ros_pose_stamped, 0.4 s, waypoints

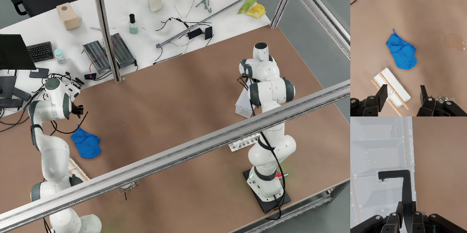R 491 -775 128, -18 -9 -98, -77 -60 20, 17. L 548 344 436, 7 -10 -99, -31 -95 7, 54. Camera -693 316 2366, 46 -20 -86, -40 -92 0
right_pose: {position: {x: 0.4907, y: -0.7753, z: 0.1281}, orientation: {x: 0.893, y: -0.439, z: -0.059, w: 0.081}}
right_gripper: {position: 0.0173}
left_pose: {position: {x: 0.5482, y: 0.3439, z: 0.4361}, orientation: {x: 0.986, y: -0.156, z: 0.043, w: 0.044}}
left_gripper: {position: 0.0544}

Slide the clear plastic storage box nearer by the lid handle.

right_pose: {position: {x: 0.4697, y: -0.7170, z: 0.1292}, orientation: {x: 0.856, y: -0.507, z: -0.065, w: 0.075}}
right_gripper: {position: 0.0000}
left_pose: {position: {x: 0.5051, y: 0.2126, z: 0.3941}, orientation: {x: 0.965, y: -0.239, z: 0.088, w: 0.069}}
left_gripper: {position: 0.0540}
